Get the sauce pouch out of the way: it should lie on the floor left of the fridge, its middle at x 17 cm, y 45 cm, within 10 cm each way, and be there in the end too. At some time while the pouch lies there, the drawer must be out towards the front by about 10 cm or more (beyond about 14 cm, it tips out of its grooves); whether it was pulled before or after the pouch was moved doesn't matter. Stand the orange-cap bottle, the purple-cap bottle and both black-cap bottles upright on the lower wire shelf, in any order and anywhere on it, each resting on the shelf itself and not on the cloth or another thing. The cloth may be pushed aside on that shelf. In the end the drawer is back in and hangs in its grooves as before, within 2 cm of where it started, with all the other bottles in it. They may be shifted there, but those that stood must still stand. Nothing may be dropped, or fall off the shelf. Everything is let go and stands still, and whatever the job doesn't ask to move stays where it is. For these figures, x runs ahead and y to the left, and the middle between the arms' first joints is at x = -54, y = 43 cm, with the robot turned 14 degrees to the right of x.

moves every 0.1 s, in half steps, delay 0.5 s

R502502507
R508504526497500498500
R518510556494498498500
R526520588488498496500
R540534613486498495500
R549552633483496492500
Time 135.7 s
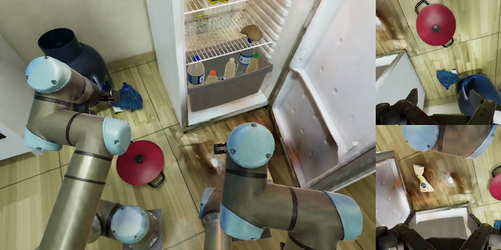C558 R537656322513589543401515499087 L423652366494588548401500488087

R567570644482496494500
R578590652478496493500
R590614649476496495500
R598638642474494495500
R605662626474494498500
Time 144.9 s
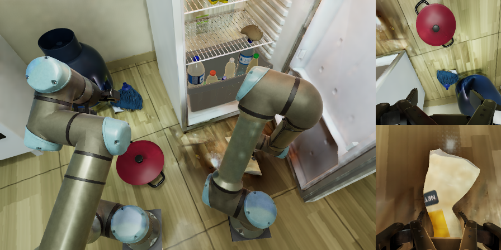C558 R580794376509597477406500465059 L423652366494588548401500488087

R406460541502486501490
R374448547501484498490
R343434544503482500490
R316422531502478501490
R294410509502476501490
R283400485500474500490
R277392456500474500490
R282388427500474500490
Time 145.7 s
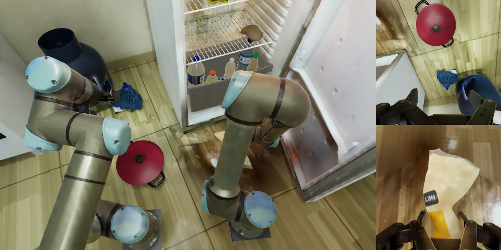C558 R561787384510597479410500457058 L423652366494588548401500488087

R297388400500476500490
R320390383500478500490
R346396375500480500490
R375406374500482500490
R405422387498484499490
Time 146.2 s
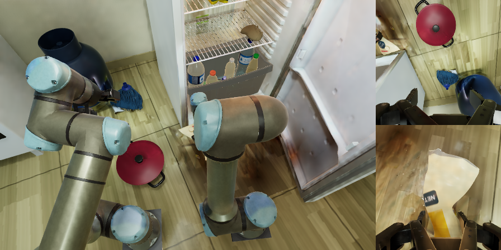C558 R514765381514597481420500440058 L423652366494588548401500488087

R435440410498488499490
R462464444500492500490
R484484475
R495496494
hold
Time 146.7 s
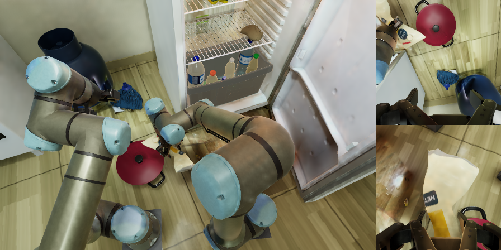C558 R479743357517597483430500428058 L423652366494588548401500488087

hold
hold
R497502508
R481504531500492500490
R462510567502484501490
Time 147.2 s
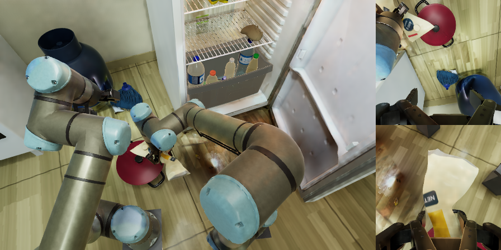C558 R470735345518597484435500424058 L423652366494588548401500488087

R441518604502474501490
R428532631500468503490
R417546655500460503490
R412564672500456503490
R410582681502452501490
R414602686502450501490
R422618682502448501490
R429632675501450498490
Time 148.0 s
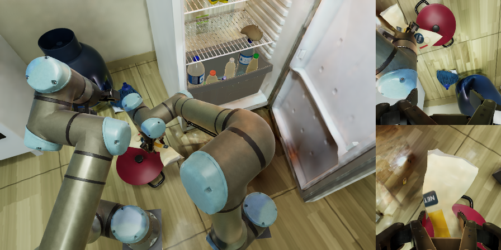C558 R459739364519597488449499414057 L423652366494588548401500488087

R442640659500452497490
R455644642501454496490
R468640621500458497490
R478628599501462496490
R486610577500470497490
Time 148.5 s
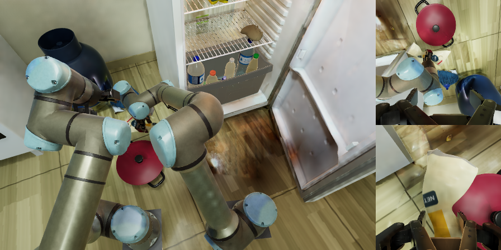C558 R441757402520598496481500402057 L423652366494588548401500488087

R493586555500476497490
R499556534500486497490
R501526516500494497490
R502510504
R503504500
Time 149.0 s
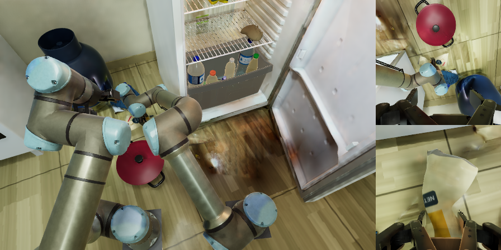C558 R429790434522597505519500402057 L423652366494588548401500488087

R503506500
R503504500
hold
hold
hold
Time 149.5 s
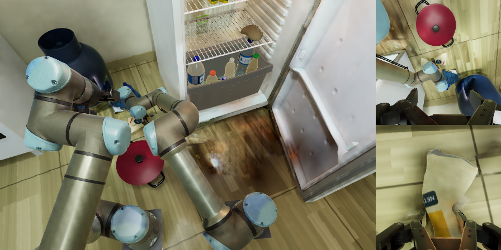C558 R429798440523597507528500404057 L423652366494588548401500488087

hold
R500500500500500500530
R500498500500500500530
R500486500500500500530
R500474500500500500522
R500464500500500500510
R499460502
R499460502
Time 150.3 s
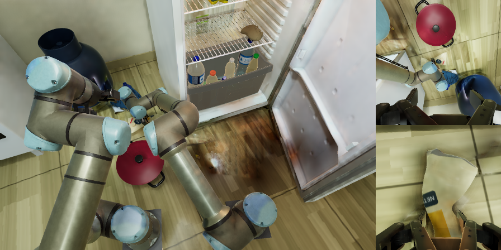C558 R429799440523597506527500404057 L423652366494588548401500488087

R499462502
R500462500502500501465
R500462500502500501465
R499460502500500500467
R499468502500500500483
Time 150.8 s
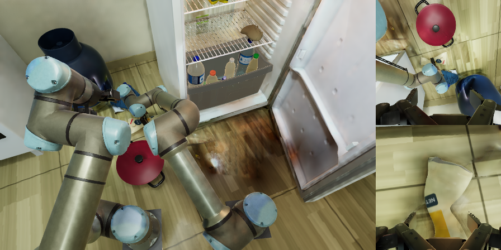C558 R429794440523597506527499404087 L423652366494588548401500488087

R499480502
R499488502
R499494502
R499494502
R500494500
